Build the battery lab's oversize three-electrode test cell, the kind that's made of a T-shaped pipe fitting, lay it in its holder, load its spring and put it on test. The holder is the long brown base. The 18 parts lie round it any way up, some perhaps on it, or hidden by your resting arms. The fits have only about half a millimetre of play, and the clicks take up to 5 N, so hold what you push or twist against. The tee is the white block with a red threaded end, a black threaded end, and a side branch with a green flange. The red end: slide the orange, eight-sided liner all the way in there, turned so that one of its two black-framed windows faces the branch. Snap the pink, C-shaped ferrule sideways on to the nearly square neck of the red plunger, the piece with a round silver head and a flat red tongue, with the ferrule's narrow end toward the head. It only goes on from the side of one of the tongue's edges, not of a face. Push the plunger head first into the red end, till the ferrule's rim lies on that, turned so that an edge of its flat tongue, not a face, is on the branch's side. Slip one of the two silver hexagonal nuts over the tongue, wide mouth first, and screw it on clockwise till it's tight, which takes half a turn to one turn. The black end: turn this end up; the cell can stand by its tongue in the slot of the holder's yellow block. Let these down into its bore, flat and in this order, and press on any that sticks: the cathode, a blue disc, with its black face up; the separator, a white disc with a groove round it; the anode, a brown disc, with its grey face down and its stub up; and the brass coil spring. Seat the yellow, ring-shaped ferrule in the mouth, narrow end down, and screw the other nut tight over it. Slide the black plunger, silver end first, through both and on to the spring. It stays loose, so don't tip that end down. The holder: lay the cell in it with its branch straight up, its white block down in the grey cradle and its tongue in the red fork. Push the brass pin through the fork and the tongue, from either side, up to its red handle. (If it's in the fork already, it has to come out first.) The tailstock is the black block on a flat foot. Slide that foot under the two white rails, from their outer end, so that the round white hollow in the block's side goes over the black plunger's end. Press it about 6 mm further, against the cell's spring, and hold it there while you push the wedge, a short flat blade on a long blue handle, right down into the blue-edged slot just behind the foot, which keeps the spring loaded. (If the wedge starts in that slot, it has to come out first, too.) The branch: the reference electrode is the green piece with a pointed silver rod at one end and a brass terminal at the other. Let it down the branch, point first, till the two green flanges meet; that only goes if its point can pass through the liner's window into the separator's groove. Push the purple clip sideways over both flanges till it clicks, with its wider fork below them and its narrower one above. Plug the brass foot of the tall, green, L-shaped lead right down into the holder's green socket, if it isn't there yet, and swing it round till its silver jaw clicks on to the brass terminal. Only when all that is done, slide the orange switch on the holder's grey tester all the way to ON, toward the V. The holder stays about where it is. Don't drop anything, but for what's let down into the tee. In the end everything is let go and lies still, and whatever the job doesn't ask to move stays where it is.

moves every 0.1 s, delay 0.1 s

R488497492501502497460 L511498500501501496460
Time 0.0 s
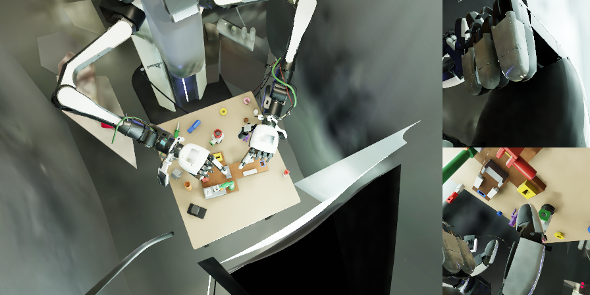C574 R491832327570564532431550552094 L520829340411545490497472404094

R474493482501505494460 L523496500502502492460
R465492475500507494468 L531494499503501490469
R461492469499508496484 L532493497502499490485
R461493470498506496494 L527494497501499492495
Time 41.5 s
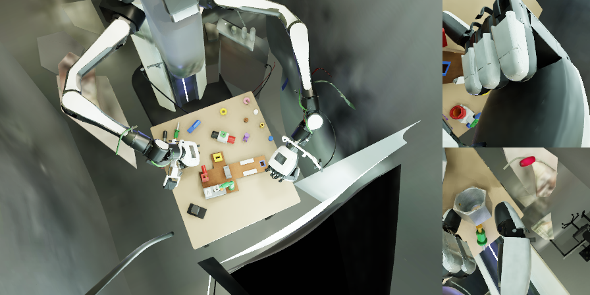C574 R454858345457565562414449494040 L561852326486598511429498430020

R499501500500499501493
R499501500500500501493
R499501500500500501493
hold
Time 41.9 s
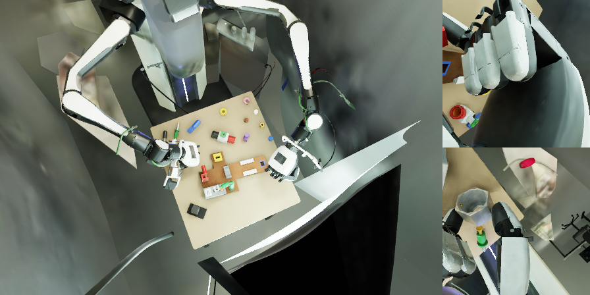C574 R454858345456565562414449494037 L561852326487598511429498430015

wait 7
R502487501500500498490 L502487503
R506472501500501496490 L504474505
R513470502500503491490 L514470512
R517476499498504486490 L524473519
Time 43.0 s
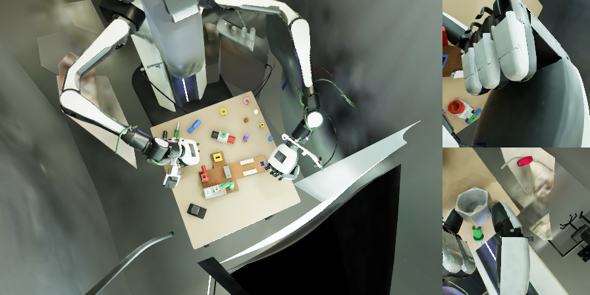C574 R455854346457566562413450493037 L561847328487598512428499431015

R514482500499504486490 L528480523
R514484501500505487490 L530481525
R517485501500506486490 L529481525
R517486500499506487490 L525483524
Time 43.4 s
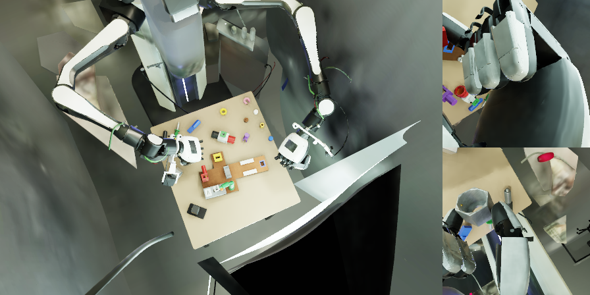C574 R461848346472573562406466497037 L570840335487599511428498430014

R518486501499506487490 L527484525
R520486502500506487490 L528483526
R520486503500506488490 L528484526
R525485503500508487490 L519490516
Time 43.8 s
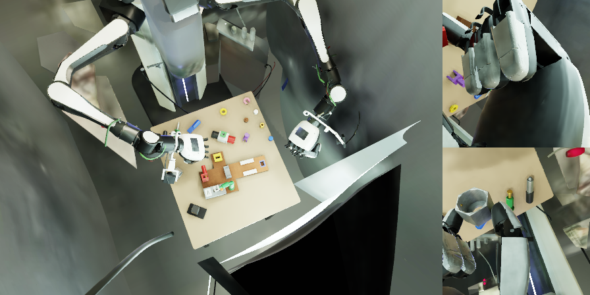C574 R469843346489577562401483504037 L578834344487599511428498431014

R531484504500510484490 L510496507
R522489503501507489490 L503499502
R522491504502508492490
R530490504502510490490
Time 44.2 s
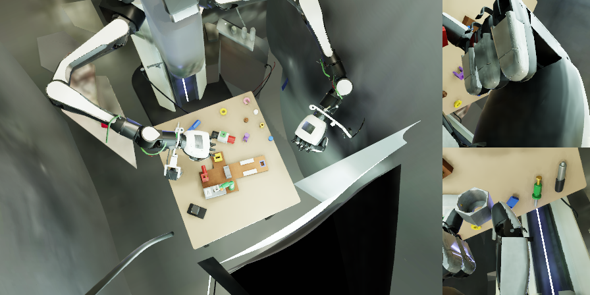C574 R478839347509578562401500514037 L582833347487599510429498430014

R529490504501510491490
R532492508503509494490
R536493508504509495490
R540493507504510494490
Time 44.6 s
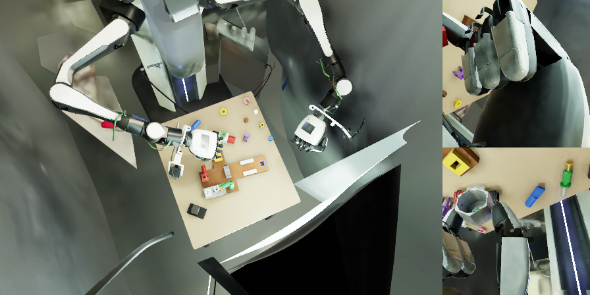C574 R488836347524576561404508528037 L582833347487599510429498430014

R543495509504509497490
R544498510504508500490
R544499510505507502490
R544500512508507506490
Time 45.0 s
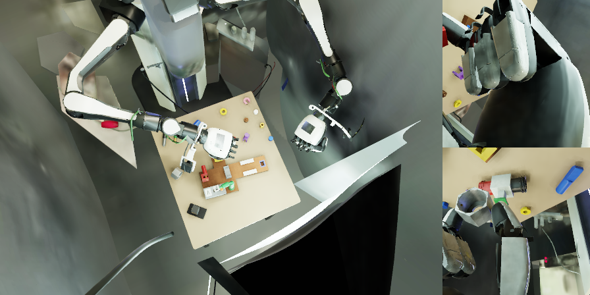C574 R502836349533573560409509540037 L582833347487599510429498430014

R545502509506506509490
R543502509506505508490
R543505510506504510490
R543507510506504513490
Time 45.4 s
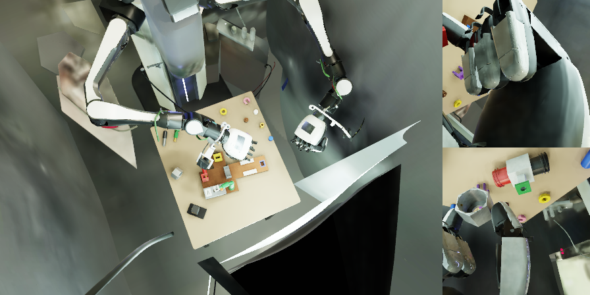C574 R514839350531573562413496548037 L582833347487599510429498430014

R533504508505503509490
R533503509506503510490
R533507508507505513490
R536510505508507515490
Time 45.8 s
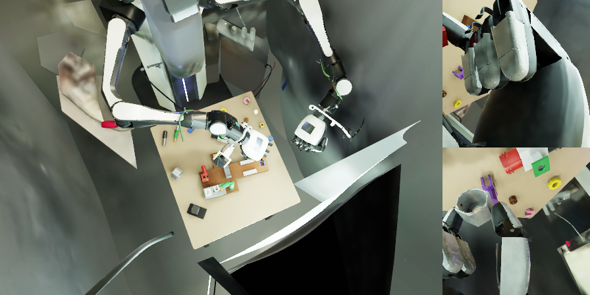C574 R525843353521572566417478551037 L582833347487599510429498430014

R537509508509507514490
R527503508506505508490
R521505508504505506490
R516509506505506507490
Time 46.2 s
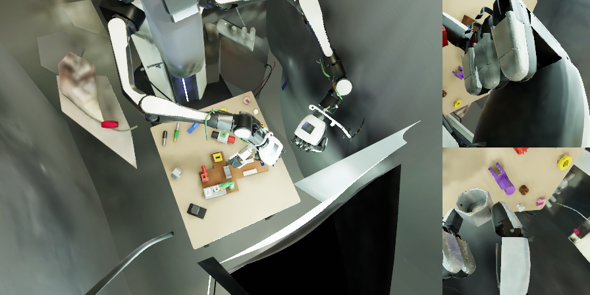C574 R536848354513569571428457555037 L582833347487599510429498430014

R513512502505507507490
R510507503504505503490
R507506505
R505505503
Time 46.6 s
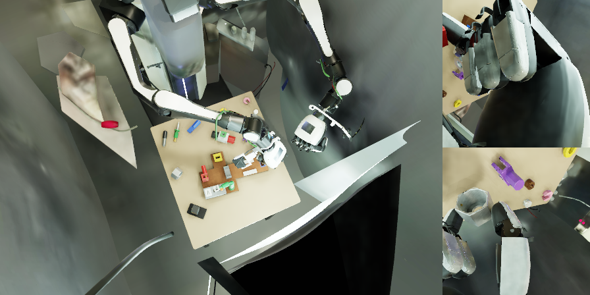C574 R538853354513567573436450557037 L582833347487599510429498430014

R504505501
R504504500
R503504501
R503504501
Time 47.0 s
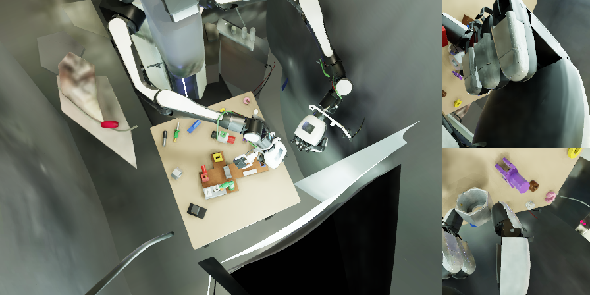C574 R539855354513567573435450557037 L582833347487599510429498430014

R504504501
R503501501
R503498501
R503496501
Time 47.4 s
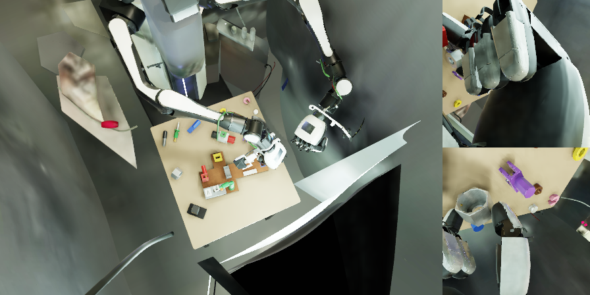C574 R539858354513567573436449557037 L582833347487599510429498430014

R503496500
R503496501
R503496501
R502497501
R502497500
R501498499
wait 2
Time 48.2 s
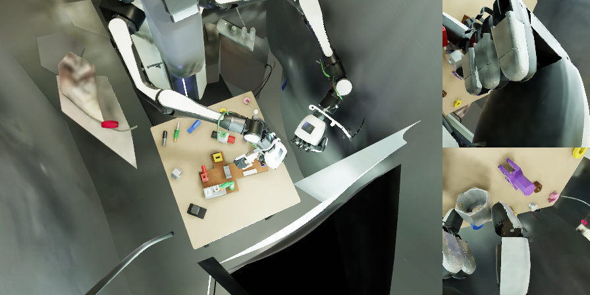C574 R540858354513566574436449557037 L582833347487599510429498430014

hold
R499501499
R499503498499500500490
R499503499
R499502500
hold
R499502500
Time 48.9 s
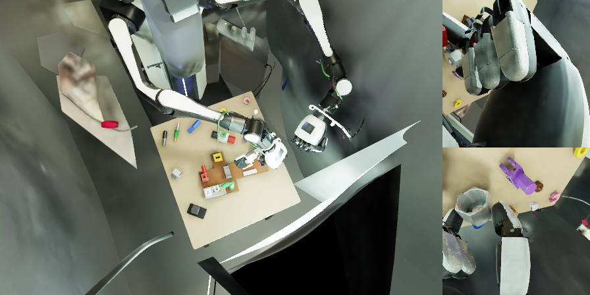C574 R540857354514567573435450558037 L582833347487599510429498430014

R499502500
R499502500
R499502501500500500517
R499502501500500501517 L501500499
R498487501500500501510
R497472500500500500507
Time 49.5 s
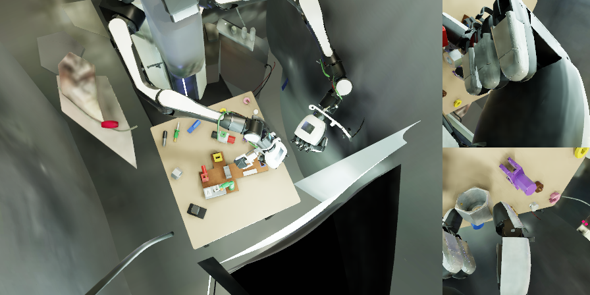C574 R540858354514567573435450557039 L582833347487599510429498430014

R498462495496495500489
R500459487492491501489
R500466487492492502495
R498468489492492502500
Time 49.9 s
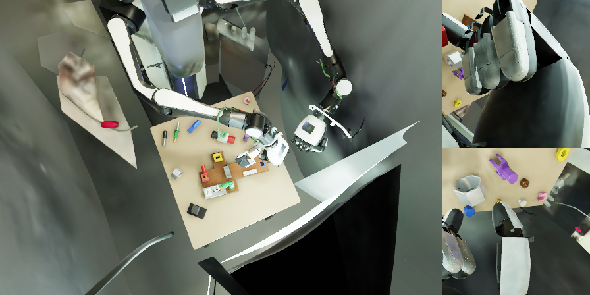C574 R539847353507570571432452555038 L582833347487599510429498430014

R495466489490489503500
R496477494493492502500
R497476494492492501500
R494473491490489502500
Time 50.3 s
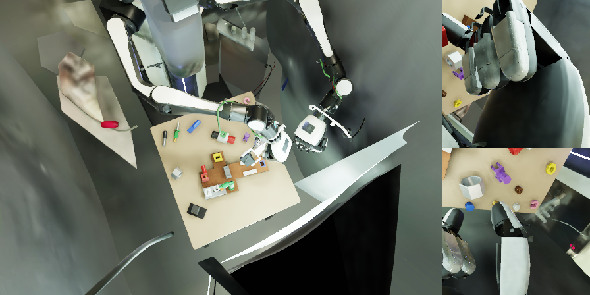C574 R538834349496579561426456552036 L582833347487599510429498430014

R491471490488487504500
R492468490488487503500
R491470492488487503500
R490473493488487503500
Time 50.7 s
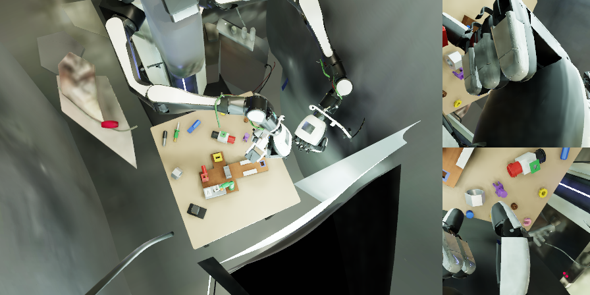C574 R535824345482587545420460544036 L582833347487599510429498430014

R489477494488487503500
R489479495488487503500
R488481496488486503500
R488482497488486503500
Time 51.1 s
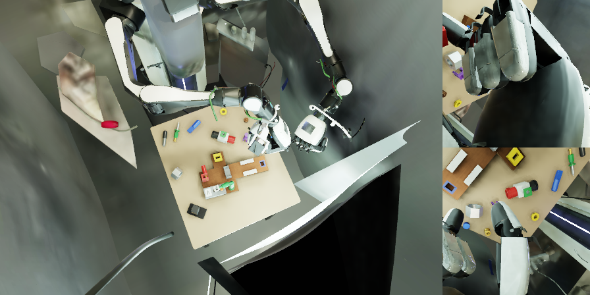C574 R532816343472592528415463536036 L582833347487599510429498430014

R487485498488487503500
R486487498488487503500
R485490499489487504500 L485498498505497501490
R485492500489487503500 L470495496509494502490
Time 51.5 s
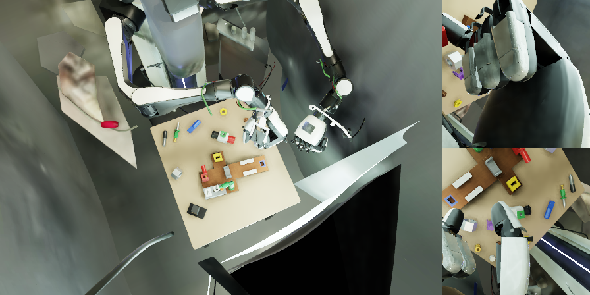C574 R527810342464593502410464524036 L582833348487598513430500429014

R490495500492492502500 L471491492504496502490
R489497501492492502500 L468489490504496503490
R487497500489489503500 L467492493509493502491
R489499501493492502500 L476492491503497501491
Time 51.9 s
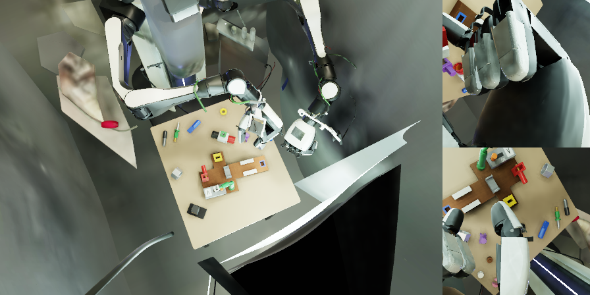C574 R523807342462591484408464516036 L572832348483595525437509423014

R487502503494492503500 L469490489502498503491
R485502503490489503500 L465493493508494503491
R483504505489487504500 L461491490509494502491
R482507506489487504500 L455489488509495503491
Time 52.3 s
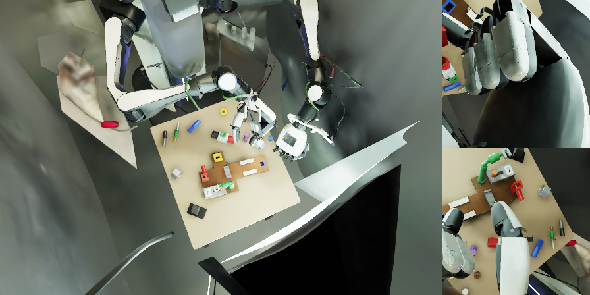C574 R519806343462586467408462507036 L562830346477591533445516418014

R487506504493492502500 L467492490505499502491
R487507504494493502500 L468492490505499502491
R486507504492491503500 L465493493509495503491
R487507505493492503500 L469493492507496501491
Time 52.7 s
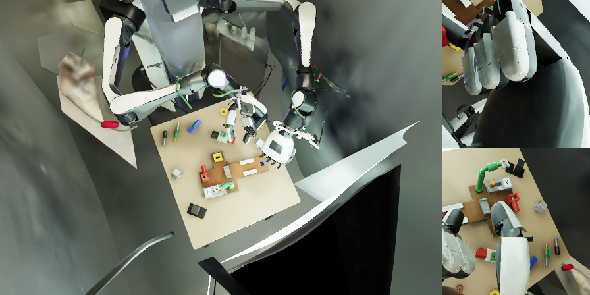C574 R514808344464580452409459500036 L550827344470586542450523416014

R486510506493492503500 L464492491507497502491
R485510506491490503500 L461492492509495503491
R485511506493491503500 L464493492508497502491
R484514507493492503500 L463492491508497502491
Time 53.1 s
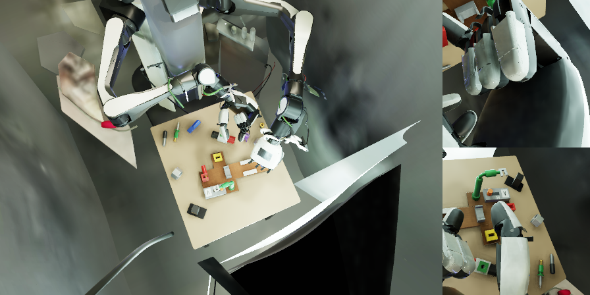C574 R510811347469572438411455493036 L537825342462579549457532416014

R484514507492491502500 L461491491509495502491
R485516508493491503500 L464492491508496502491
R485519503495494503500 L462492491508496502491
R486518498496496502500 L464493493509495502491
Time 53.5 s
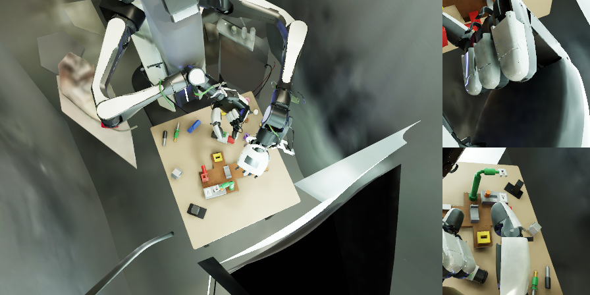C574 R505816349475564428413452487036 L525822339455570555463542417014

R487518496497497502500 L467494493509496502491
R491512496 L478495495505499501491
R495506498 L482496495504499501491
R498501499 L482496496504497501491
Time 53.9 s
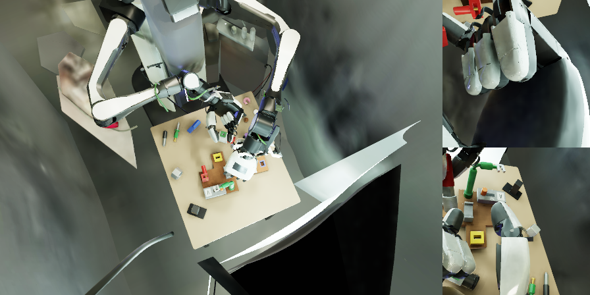C574 R502821348476562425415450486036 L514820338450563559467549420014

L484497497504497501491
L485497497503499501491
L488497498503499501491
L490497498502498501491
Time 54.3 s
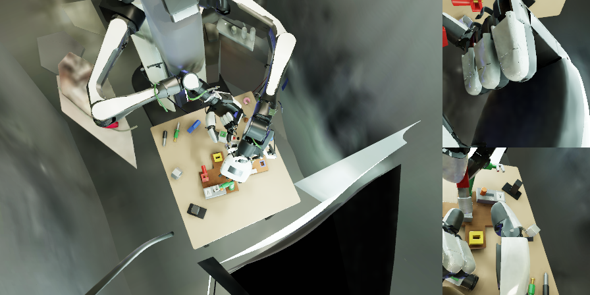C574 R502821348476561425415450486036 L510819337447560560470553421014

L490497498502498501491
L491498498
L491498498502499500491
L493498499
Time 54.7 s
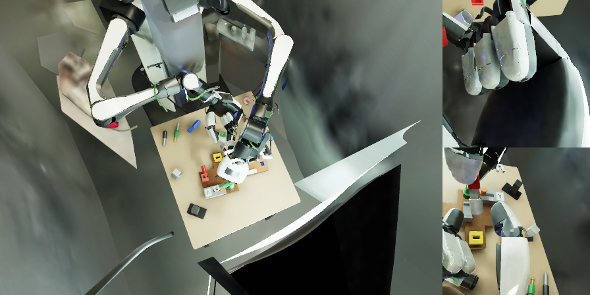C574 R502821348476561425415450486036 L506819336445557561471555422014

L496499499
L498499499
hold
hold
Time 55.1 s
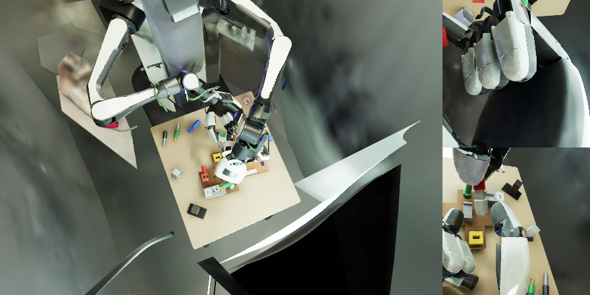C574 R502821348476561425415450486036 L505818336445557561471556422014

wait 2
R498503495
R497506491500500499500
R495508489
R495506491
R496505492
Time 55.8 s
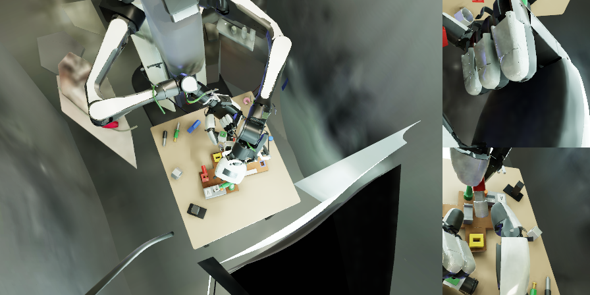C574 R501822347478561424414451485036 L505818336445557561471556422014

R497505493
R497506493
R497506493
R497505493
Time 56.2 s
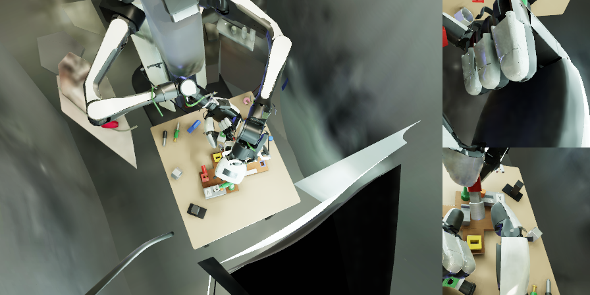C574 R500824344478562424414451485036 L505818336445557561471556422014

R498505493
R498503495500501500474
R499502497500501500474
R499501499500500500484
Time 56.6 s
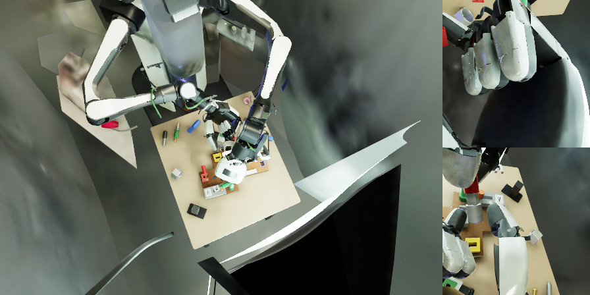C574 R500825342478562424414451485021 L505818336444557561471556422014

R499501499500500500495
R499501499500501500495
R499501499500501500495
hold
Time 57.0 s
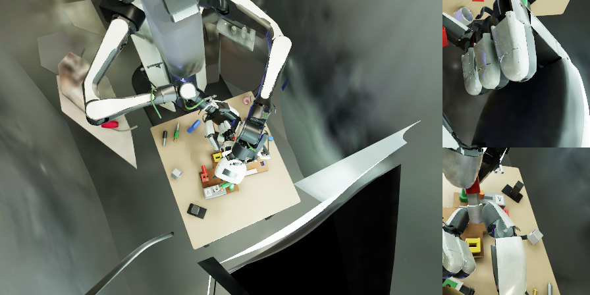C574 R500825342478562424414451485016 L504818336444556561472556422014

hold
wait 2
R501500501 L501501501500500500518
R502500502500499500490 L501502501500500500518
R502500501 L495490494501500500514
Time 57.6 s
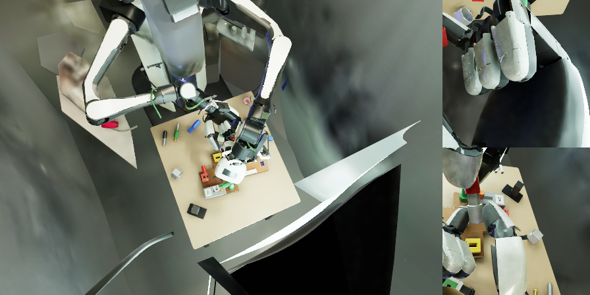C574 R500825342478562424414451486016 L504818336444556561472556422016

R501499501 L489477488501500500508
L490468487496505502519
L492465490491511505518
R502499501 L499470496491514506514
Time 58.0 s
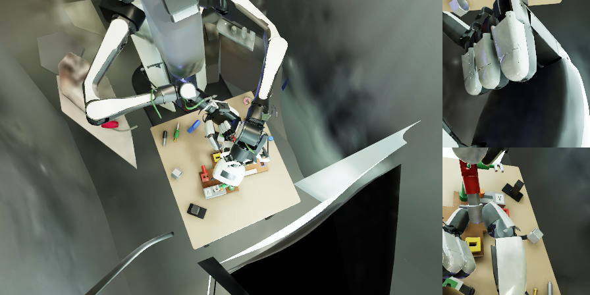C574 R500826343478562425414451485016 L503810333446557562467553422027

R501499501 L505477499491515505510
L509483502491514505507
L511486504491514505505
R492490497500500499490 L511488506490514504500
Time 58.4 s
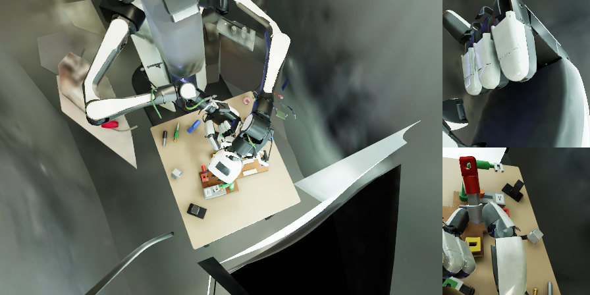C574 R500826342478562425414451485016 L503802332457562565446540426035

R483481495501500498490 L510489506490514504500
R477481493506501492490 L509490507489514505500
R476485491509502487490 L510491507489513505500
R476489493511502486490 L511492508489512505500
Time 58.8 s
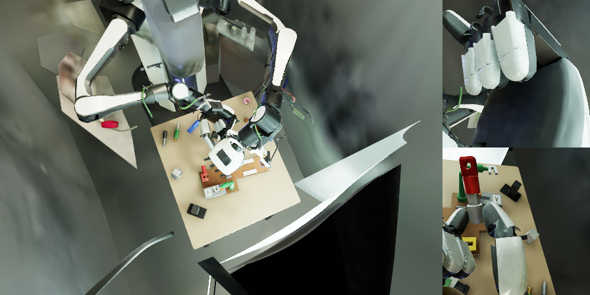C574 R496821342483567428411458482016 L506797334467570563428525435035

R478491495512501486490 L511493508488512505500
R480490496511500485490 L511494508487512505500
R481490497511500486490 L511494509487511505500
R482490498511499487490 L511495509487510505500
